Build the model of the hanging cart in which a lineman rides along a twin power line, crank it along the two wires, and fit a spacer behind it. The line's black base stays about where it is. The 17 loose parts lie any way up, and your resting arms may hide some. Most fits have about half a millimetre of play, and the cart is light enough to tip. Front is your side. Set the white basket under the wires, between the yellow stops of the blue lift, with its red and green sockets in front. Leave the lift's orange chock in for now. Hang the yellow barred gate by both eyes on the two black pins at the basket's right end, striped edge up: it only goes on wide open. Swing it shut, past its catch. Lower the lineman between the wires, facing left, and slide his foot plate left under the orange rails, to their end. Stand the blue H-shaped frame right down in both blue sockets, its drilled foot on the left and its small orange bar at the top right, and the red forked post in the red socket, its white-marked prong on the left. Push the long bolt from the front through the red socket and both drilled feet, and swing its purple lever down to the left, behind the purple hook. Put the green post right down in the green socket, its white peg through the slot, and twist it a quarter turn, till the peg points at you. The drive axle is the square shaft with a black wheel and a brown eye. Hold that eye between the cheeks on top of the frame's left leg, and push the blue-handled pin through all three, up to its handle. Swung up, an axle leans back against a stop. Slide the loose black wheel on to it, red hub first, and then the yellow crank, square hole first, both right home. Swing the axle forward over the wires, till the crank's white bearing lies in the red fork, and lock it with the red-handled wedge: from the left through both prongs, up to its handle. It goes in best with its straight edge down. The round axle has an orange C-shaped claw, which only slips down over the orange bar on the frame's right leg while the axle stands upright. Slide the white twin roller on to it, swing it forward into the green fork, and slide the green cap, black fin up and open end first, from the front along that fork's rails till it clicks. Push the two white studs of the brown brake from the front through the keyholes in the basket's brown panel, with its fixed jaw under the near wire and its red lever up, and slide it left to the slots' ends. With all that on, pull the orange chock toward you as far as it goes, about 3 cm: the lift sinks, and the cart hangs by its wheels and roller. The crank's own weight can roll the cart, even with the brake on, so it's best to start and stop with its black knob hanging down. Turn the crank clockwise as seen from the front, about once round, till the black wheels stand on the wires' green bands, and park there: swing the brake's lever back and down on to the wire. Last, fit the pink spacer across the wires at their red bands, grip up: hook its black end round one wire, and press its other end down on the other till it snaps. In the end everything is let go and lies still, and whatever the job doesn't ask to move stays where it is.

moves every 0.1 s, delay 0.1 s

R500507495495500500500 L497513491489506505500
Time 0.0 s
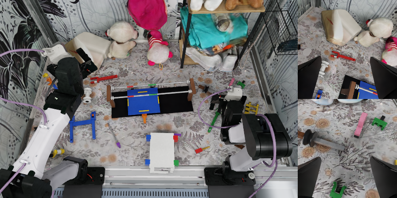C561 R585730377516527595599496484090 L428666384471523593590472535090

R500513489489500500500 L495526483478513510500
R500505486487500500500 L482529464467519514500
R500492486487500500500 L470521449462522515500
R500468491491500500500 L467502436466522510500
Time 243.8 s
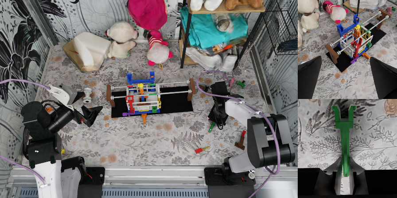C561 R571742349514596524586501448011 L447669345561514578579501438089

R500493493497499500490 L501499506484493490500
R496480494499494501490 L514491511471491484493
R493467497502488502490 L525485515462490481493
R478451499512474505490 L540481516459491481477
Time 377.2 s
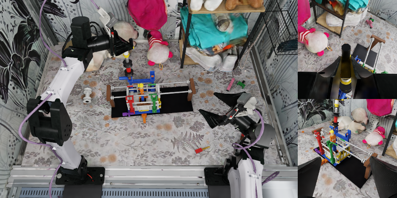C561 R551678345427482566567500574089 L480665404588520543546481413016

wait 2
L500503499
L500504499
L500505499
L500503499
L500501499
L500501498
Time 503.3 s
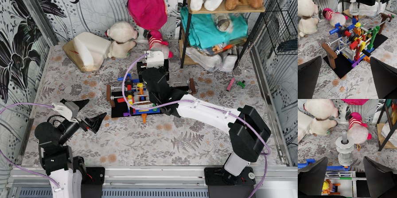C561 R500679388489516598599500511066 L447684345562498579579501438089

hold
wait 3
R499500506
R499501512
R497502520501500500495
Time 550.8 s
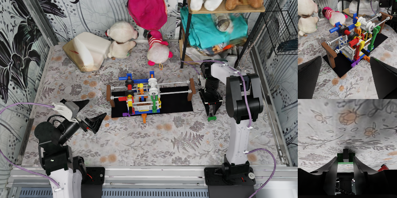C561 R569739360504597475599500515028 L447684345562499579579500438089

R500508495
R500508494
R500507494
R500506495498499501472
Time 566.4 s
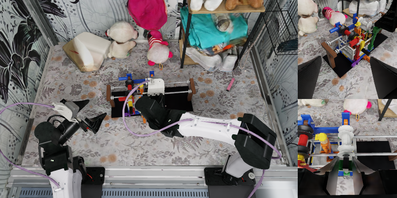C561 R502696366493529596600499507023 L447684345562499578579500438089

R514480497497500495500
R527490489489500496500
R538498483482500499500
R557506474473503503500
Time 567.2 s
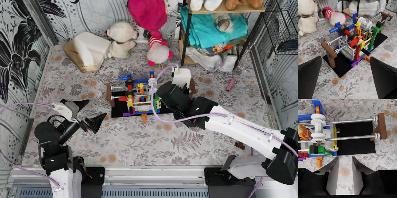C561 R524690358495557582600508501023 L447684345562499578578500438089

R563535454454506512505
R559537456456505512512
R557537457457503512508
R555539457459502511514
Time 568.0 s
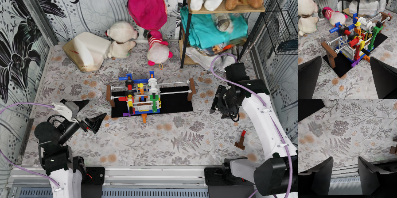C561 R568705343493597525591516462048 L447684345562499578578500438089

R561548458457503511508
R553542461461504512514
R546536464465505513508
R535524472473504510508
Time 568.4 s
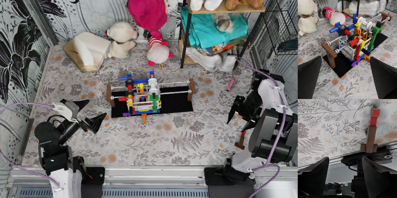C561 R588721335485598485584505446064 L447684345562499578578500438089

R528515479479503508500
R517506483485500506500
R509502484489499506500
R503498484491498505500
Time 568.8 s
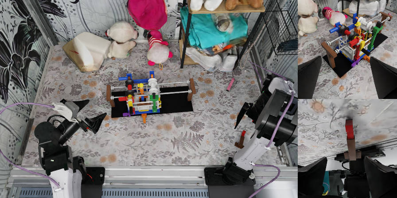C561 R598728332478593470580499440069 L447684345562499578578500438089

R499496485492498505500
R498496486493498505500
R498496486493498505500
R497497486493499505500
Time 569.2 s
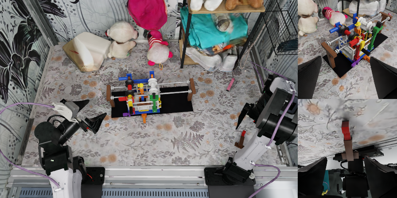C561 R599728332478593469580499440069 L447684345562499578578500438089

R497497486493499505500
R497497488494499504500
R498497491496499503500
R498498495
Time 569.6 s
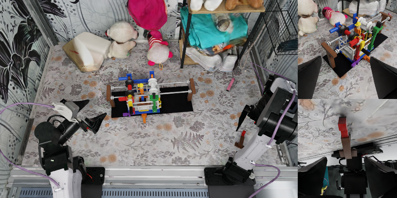C561 R599727329475590465580499441069 L447684345562499578578500438089

R499499497
hold
hold
hold
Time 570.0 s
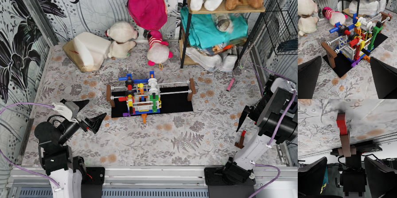C561 R598727328475590463581499441069 L447684345562499578578500438089

hold
R500506501501497500487
R499510501502495500487
R498519499502492500468
R496527497502490500477
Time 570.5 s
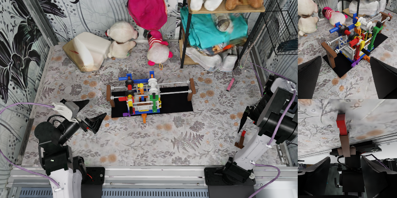C561 R599727328475590464582499442053 L447684345562499578578500438089

R494528494500492501484
R493525494500495501500
R495518496
R496514497
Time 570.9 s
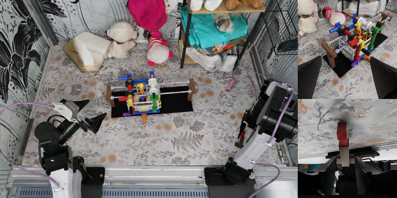C561 R597733326475588461585500447034 L447684345562499578578500438089

R497509499
R498507500
R498505501
R498505501
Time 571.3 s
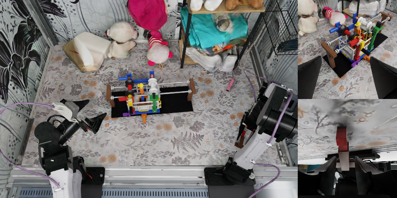C561 R597735325475589461585500447034 L447684345562499578578500438089

R498505500
R498504500
R498503500501498500466
R499502501501499500466
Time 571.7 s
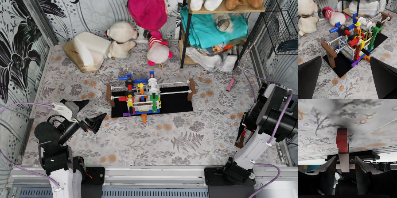C561 R596736325476589461585500447028 L447684345562499578578500438089

R500501502501499499478
R500501502501500499484
R500501502501500499485
R500501502501501500485
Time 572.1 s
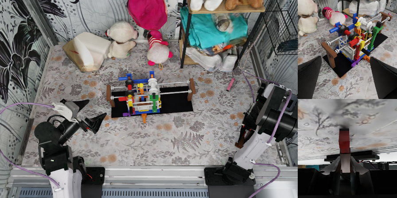C561 R596736324476589460586500449015 L447684345562499578578500438089

R500501502
R500501502
R501501502
R501501501
R501501501
R501501502
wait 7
R500496500
R499491499499500500490
R494482502503501499490
R490473505506501499490
R475474514517502495490
R461478521526502493490
R445481518530502493490
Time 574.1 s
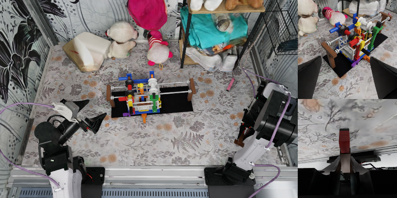C561 R594732328481594472586502450015 L447684345562499578578500438089

R438484514531502494490
R439485513531503493490
R442486514532504493490
R448487515531505492490
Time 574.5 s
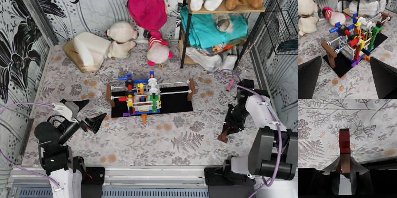C561 R575727333490599506590512459015 L447684345562499578578500438089

R456488515530507491490
R462489517528508491490
R466490518528509492490
R466487522530509493490
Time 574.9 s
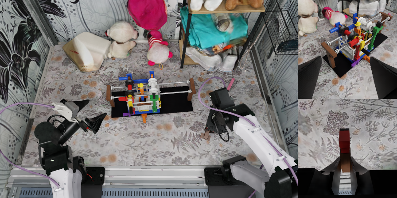C561 R557723335494593535594518470015 L447684345562499578578500438089

R465484525533509493490
R459478528538509494490
R455474531542508495490
R444471532547507494490
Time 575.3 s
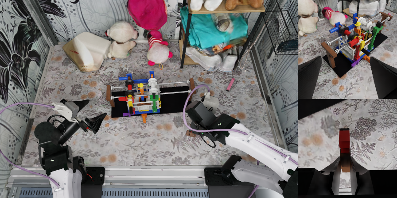C561 R541720337495580560596521480015 L447684345562499578578500438089

R436466533551506495490
R429463531552504494490
R425456531552502495490
R433455529545502498490
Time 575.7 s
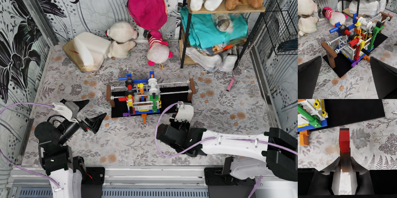C561 R520720340496552585599514496015 L447684345562499578578500438089

R444458525537501499490
R461464520528502500490
R469468516523502500490
R478473513519502500490
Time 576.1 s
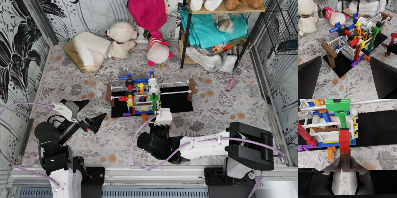C561 R503716346492524597599510506015 L447684345562499578578500438089

R483478510516503499490
R489482510514504498490
R494486510512504497490
R496490510510504497490
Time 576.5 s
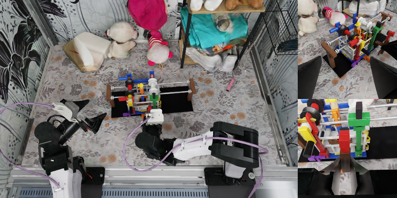C561 R496711349490511599599509509015 L447684345562499578578500438089

R497492510509503497490
R498496510508503496490
R498499510506503496490
R501502510504504495490
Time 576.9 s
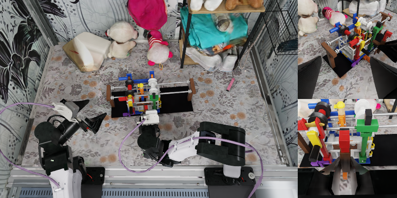C561 R493711351489503599599505510015 L447684345562499578578500438089

R503503509502504495490
R502500507501503497490
R501499506501503498490
R501498505
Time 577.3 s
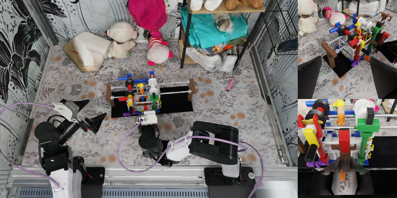C561 R493712352490502600600501510015 L447684345562499578578500438089

R501498505
R501499505
R501499505
R500499504
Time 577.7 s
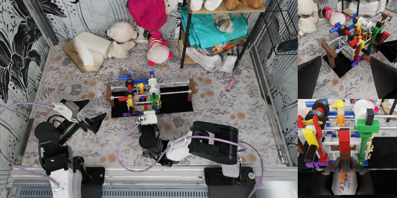C561 R493712353491501600600500509015 L447684345562499578578500438089

R499498502
R499497501
R500498500
hold
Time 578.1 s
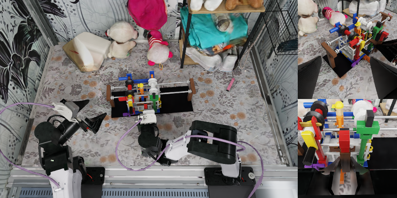C561 R493712353493501600600500507015 L447684345562499578578500438089

hold
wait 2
R499500502
R498500505
R497500509
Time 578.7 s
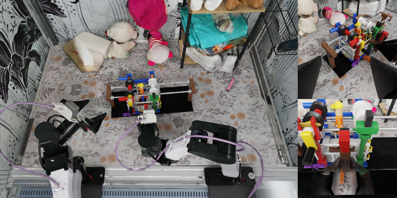C561 R493712354493501600600500507015 L447684345562499578578500438089

R497501513
R496502515
R495503516500497499490
R494502515500496499490
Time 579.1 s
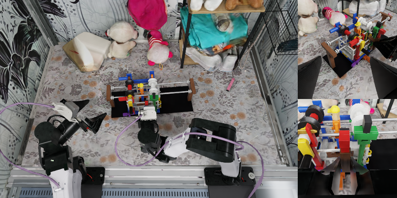C561 R494711358496501600600501504015 L447684345562499578578500438089

R494502514500496499490
R494501510500496500490
R494501507500497500490
R494501503500497500490
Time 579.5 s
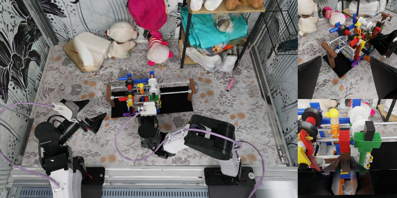C561 R494712362496501600600500504015 L447684345562499578578500438089

R494501501
R495501501
R496501501
R496501501
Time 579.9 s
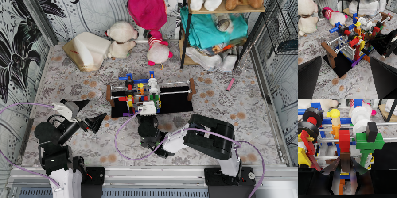C561 R493712362495501600600500505015 L447684345562499578578500438089

R497500500
hold
hold
hold
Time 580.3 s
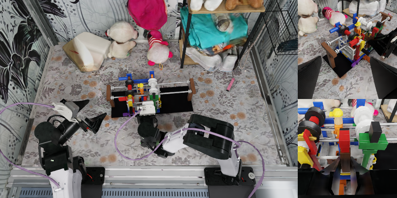C561 R492712363493501600600500507015 L447684345562499578578500438089

hold
R501499501
R501500502
R500500503
R500500504
R499500505
R499500505
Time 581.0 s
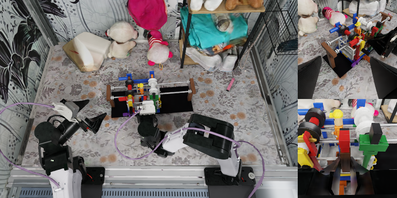C561 R492712363493501600600501507015 L447684345562499578578500438089

R499500505
R499500505
R500500504
R500500503
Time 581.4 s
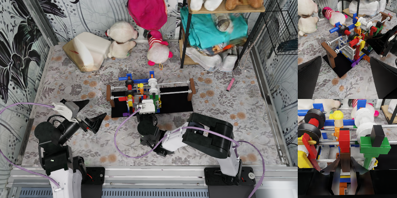C561 R492712365493501600600501507015 L447684345562499578578500438089

R500500502
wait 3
R499501501
R498501500
R497500500
R496500500
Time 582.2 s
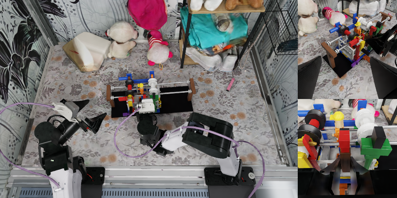C561 R492712365493501600600500507015 L447684345562499578578500438089

R496501500
R496501500
R496500500
R497499500
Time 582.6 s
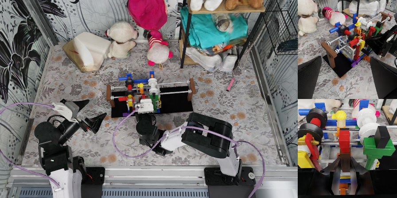C561 R491712365493501600600499507015 L447684345562499578578500438089

R497499500
R498499500
R498499500
R498499500
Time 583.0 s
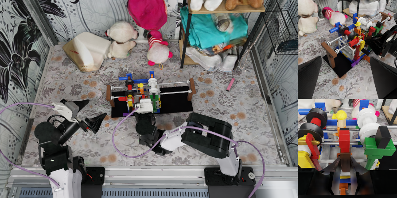C561 R491712365493501600600498507015 L447684345562499578578500438089

R498499500
R498499500
R498499500
R498499500
R498499500
R498499500
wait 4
R499499500
R498498500
R498498500
R497498500
R496498500
R496499500
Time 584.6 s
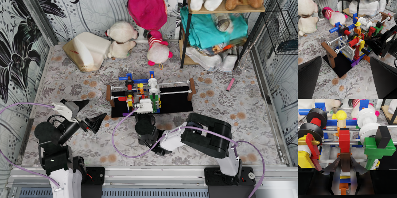C561 R490712365494501600600499506015 L447684345562499578578500438089

R497499500
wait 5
R499499500
R498499500
R497499499
R496499499
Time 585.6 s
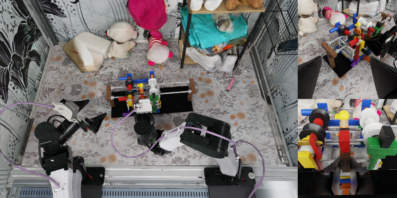C561 R489712365493501600600500507015 L447684345562499578578500438089

R497499499
R498499499
R498499500
R498499500
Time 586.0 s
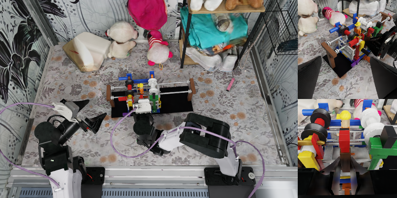C561 R489712365494501600600500506015 L447684345562499578578500438089

R498499500
R498499499
R498499500
R498499499
R498499500
R498499500
R498499500
R498499500
R498500499
R498499499
R498499500
R498499500500499500514
R498499500500499500509
R498499499500499500508
R503504498
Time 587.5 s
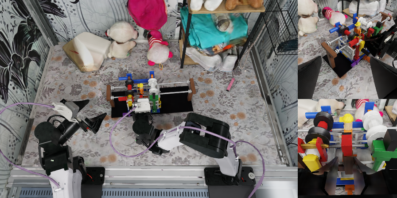C561 R488711365493500600600502507025 L447684345562499578578500438089

R502505497
R502505497
R502505497
R503504495
R505503494
R506501489499501498500
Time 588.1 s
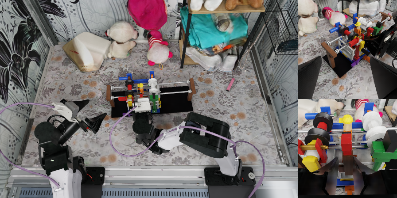C561 R488711366493500600600502507025 L447684345562499578578500438089

R507499484499502497500
R508498478499502497500
R509496476498502497500
R512503473496500497500
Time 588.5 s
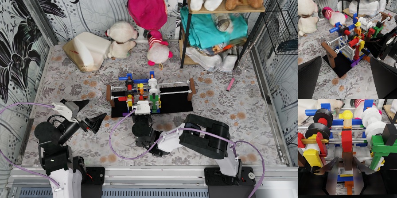C561 R488712362494501600600500506024 L447684345562499578578500438089

R515509472493499497500
R522523471489499497500
R528536472486500495500
R528543475483501495500
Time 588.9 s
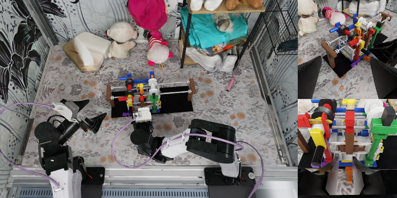C561 R488715354489507599599501511024 L447684345562499578578500438089

R526547477482502495500
R519543484482503495500
R513538490484505497500
R503525497488505498504
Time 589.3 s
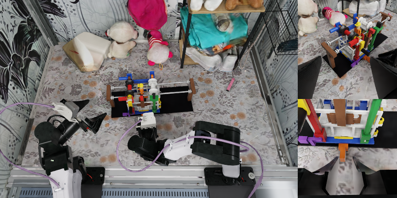C561 R493728348488525596599500512024 L447684345562499578578500438089

R495518501491505499500
R497513503494504498500
R500509504497504498500
R505503505499504498500
